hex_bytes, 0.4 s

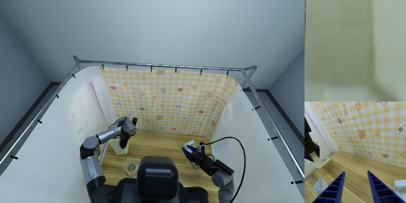R 240 936 397, -56 28 78, 82 30 48, 47. L -230 1084 465, -29 95 -12, 8 15 98, 46. Camera 1278, 0 75 66, 100 -1 0

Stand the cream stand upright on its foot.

6C764B7BCA787418448B568F78657D93F583823BF9
